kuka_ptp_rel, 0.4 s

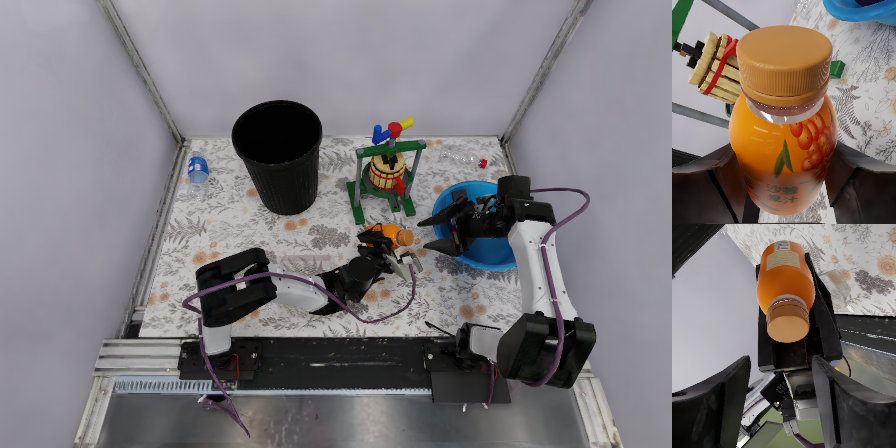R joints -10 69 61 -63 -49 50, 230 -193 239, 33 71 -62, -62 -33 -71, 53. L joints -71 108 50 52 -34 47, 268 -106 160, 80 -59 -8, -43 -47 -77, 53. Camera -177 8 961, 51 1 -86, 1 -100 -1

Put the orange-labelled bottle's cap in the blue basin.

R: PTP_REL {A1 -0.20, A2 0.13, A3 -0.05, A4 -0.14, A5 -0.05, A6 -0.47}
R: GRIP(54.0)
L: PTP_REL {A1 0.00, A2 0.10, A3 -0.07, A4 0.16, A5 0.05, A6 -0.01}
L: GRIP(11.8)
